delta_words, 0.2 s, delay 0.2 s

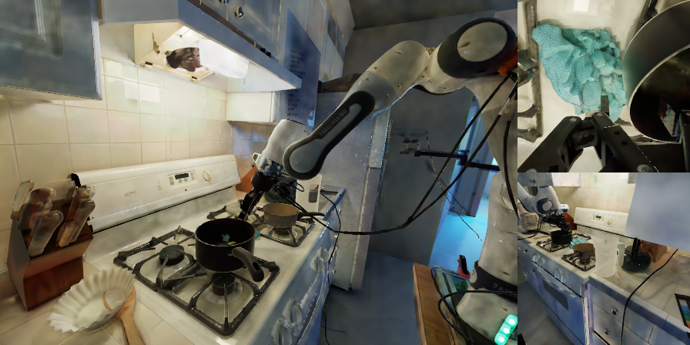R -28 285 670, -39 92 10, -32 -3 -95, 52. Camera 413, 1 20 98, 100 -6 0

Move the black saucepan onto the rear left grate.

R left 27 down 42 away 8 tipleft 1 close 3
